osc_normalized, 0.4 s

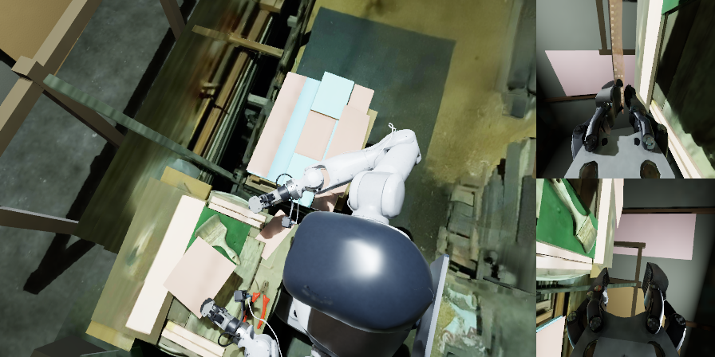R 332 -132 206, 70 70 -17, 13 12 99, 60. L 368 243 146, 96 -22 -17, -18 -2 -98, 3. Camera 214 18 1296, 9 -25 -96, -93 -36 0

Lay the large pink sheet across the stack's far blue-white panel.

[0.000, 0.000, 0.000, 0.000, 0.000, 0.000, 0.00, 0.106, -0.294, 0.034, -0.094, -0.045, -0.244, 1.00]
